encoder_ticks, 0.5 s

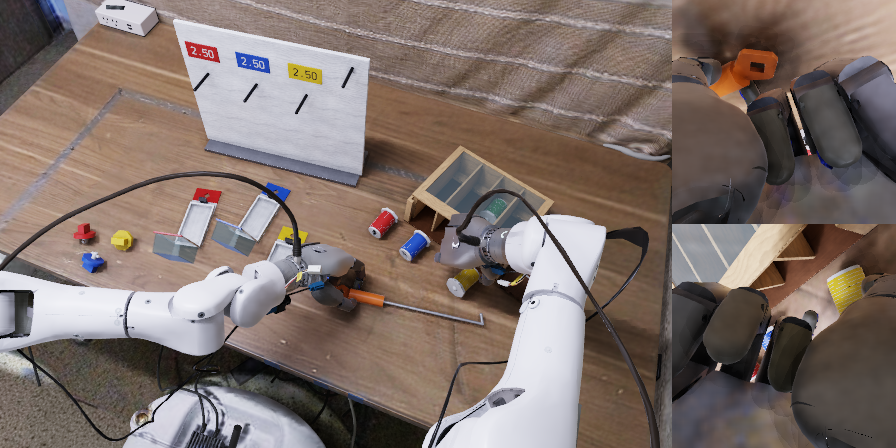R joints -9 -55 -43 -63 -128 53 -48, 595 -405 56, 25 -26 -93, -44 -89 14, 47, tips -17 -138 238, -14 -191 237, 4 -138 136, 28 -137 128, 37 -151 114. L joints 22 2 76 -85 31 54 -6, 495 -221 11, -7 -37 -93, 99 12 -12, 18, tips -51 154 219, -50 180 220, -24 140 125, -1 144 121, 16 150 113. Camera 84 -330 901, 52 18 -84, 33 -94 0
1949,1426,1564,1334,593,2650,1498,47,-17,-138,238,-14,-191,237,4,-138,136,28,-137,128,37,-151,114,2298,2072,2917,1086,2403,2668,1981,18,-51,154,219,-50,180,220,-24,140,125,-1,144,121,16,150,113

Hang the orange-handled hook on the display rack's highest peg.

1949,1426,1564,1334,593,2650,1498,50,-17,-138,238,-14,-190,237,4,-138,136,28,-137,128,37,-151,114,2217,2116,2996,962,2460,2753,1873,0,-51,154,219,-50,180,220,-24,140,125,-1,144,121,16,150,113
